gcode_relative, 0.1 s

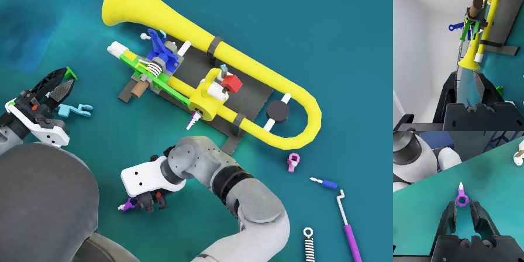R 162 15 20, -52 48 -71, 68 74 1, 22. L 290 198 139, 96 -28 0, -6 -20 -98, 29. Camera 6 -175 949, 33 14 -93, 40 -92 0

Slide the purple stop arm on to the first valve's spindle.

T1 G91 G1 X0.0 Y0.3 Z9.6 A0.0 B0.0 C0.0 S3.8
T2 G91 G1 X0.0 Y0.0 Z0.0 A0.0 B0.0 C0.0 S29.5
